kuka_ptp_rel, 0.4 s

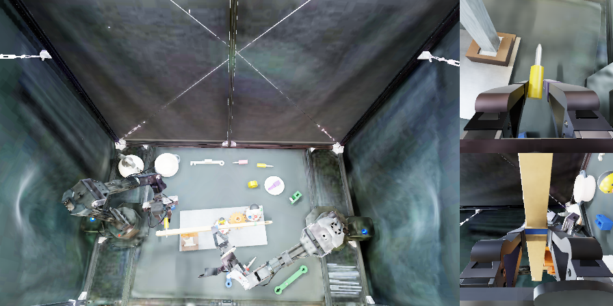R joints 30 28 0 -93 84 30, -56 57 238, 80 60 1, -1 2 -100, 24. L joints 46 -6 55 -39 74 142, 9 282 66, -70 -16 -69, -24 97 2, 17. Camera -232 12 1256, 45 -1 -90, 1 -100 2

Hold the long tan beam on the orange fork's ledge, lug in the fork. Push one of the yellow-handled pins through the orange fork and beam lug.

R: GRIP(0.2)
L: PTP_REL {A1 -2.02, A2 2.52, A3 -20.66, A4 0.18, A5 14.06, A6 -11.46}
L: GRIP(0.0)
